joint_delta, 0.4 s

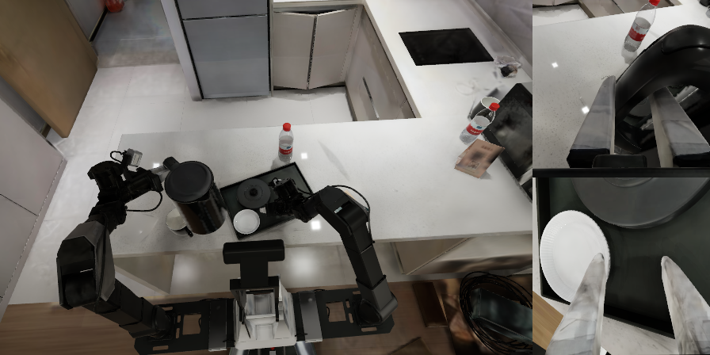R joints 34 128 -59 -20 15 25, 371 -34 48, 35 57 -74, 34 -81 -47, 42. L joints 8 94 -58 -14 -51 -2, 401 261 318, 68 -69 -27, -60 -72 35, 29. Camera -107 -22 1022, 54 -1 -84, -6 -100 -2

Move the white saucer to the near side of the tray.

R542474549468439647488 L500500500500500500471
